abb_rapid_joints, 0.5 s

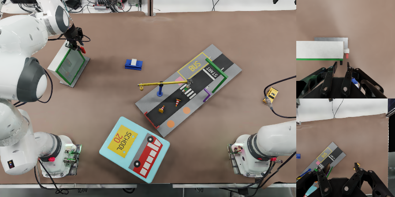R joints -3 1 -3 -92 0 96 -1, 576 -576 458, 2 -1 -100, -6 -100 1, 84. L joints -67 22 61 -119 -30 128 -58, 561 426 179, -1 -4 -100, 93 -37 0, 35. Camera -80 21 1045, 34 1 -94, 0 -100 -1
T_ROB_R: MoveAbsJ [-2.9,0.9,-2.9,-92.1,0.1,95.9,-1.2], vmax, fine, tool0;
T_ROB_R: g_MoveTo 84.4;
T_ROB_L: MoveAbsJ [-67.4,22.3,60.9,-119.2,-30.2,127.8,-58.4], vmax, fine, tool0;
T_ROB_L: g_MoveTo 35.4;

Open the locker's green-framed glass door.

T_ROB_L: MoveAbsJ [-67.5,22.5,61.0,-119.1,-29.9,127.4,-58.6], vmax, fine, tool0;
T_ROB_L: g_MoveTo 0.0;
